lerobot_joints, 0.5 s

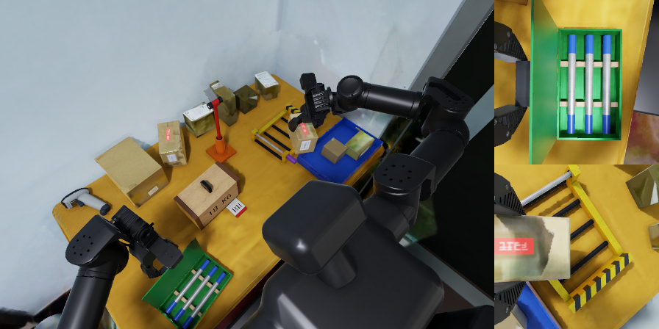R joints -69 -93 74 -111 -147 30 -64, 415 -488 169, 29 -19 -94, -54 -84 0, 76. L joints -66 59 -68 -108 -7 -31 -98, 355 220 139, -7 -2 -100, -19 98 -1, 56. Camera 21 188 1002, 41 -38 -83, -68 -73 0
{"right_j1.pos": -69.4, "right_j2.pos": -93.4, "right_j3.pos": 73.6, "right_j4.pos": -110.8, "right_j5.pos": -146.6, "right_j6.pos": 30.1, "right_j7.pos": -63.7, "right_grip.pos": 70, "left_j1.pos": -65.8, "left_j2.pos": 58.9, "left_j3.pos": -68.0, "left_j4.pos": -108.4, "left_j5.pos": -7.2, "left_j6.pos": -30.6, "left_j7.pos": -97.6, "left_grip.pos": 52}

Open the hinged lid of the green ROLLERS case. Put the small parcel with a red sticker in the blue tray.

{"right_j1.pos": -63.8, "right_j2.pos": -98.5, "right_j3.pos": 71.5, "right_j4.pos": -108.5, "right_j5.pos": -151.9, "right_j6.pos": 17.7, "right_j7.pos": -66.7, "right_grip.pos": 35, "left_j1.pos": -71.5, "left_j2.pos": 57.8, "left_j3.pos": -74.8, "left_j4.pos": -103.9, "left_j5.pos": -7.2, "left_j6.pos": -32.7, "left_j7.pos": -94.4, "left_grip.pos": 46}
